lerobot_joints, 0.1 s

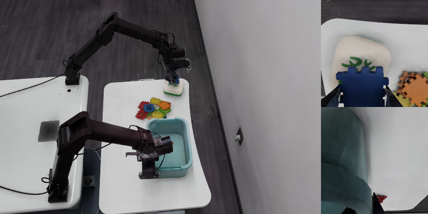R joints 11 110 74 -48 -22 104, 352 -173 110, 1 39 -92, -100 5 1, 14. L joints -5 132 111 -52 -1 -1, 509 252 105, 24 -2 -97, -8 -100 0, 50. Camera 346 -768 1184, 6 62 -79, 100 -9 0
{"right_j1.pos": 10.9, "right_j2.pos": 110.2, "right_j3.pos": 74.1, "right_j4.pos": -47.6, "right_j5.pos": -22.0, "right_j6.pos": 103.7, "right_grip.pos": 16, "left_j1.pos": -5.3, "left_j2.pos": 131.8, "left_j3.pos": 110.7, "left_j4.pos": -52.3, "left_j5.pos": -1.0, "left_j6.pos": -1.2, "left_grip.pos": 57}

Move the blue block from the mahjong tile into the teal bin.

{"right_j1.pos": 10.9, "right_j2.pos": 110.3, "right_j3.pos": 73.8, "right_j4.pos": -47.4, "right_j5.pos": -21.6, "right_j6.pos": 103.8, "right_grip.pos": 11, "left_j1.pos": -13.7, "left_j2.pos": 132.8, "left_j3.pos": 119.9, "left_j4.pos": -63.4, "left_j5.pos": -1.7, "left_j6.pos": -9.5, "left_grip.pos": 53}
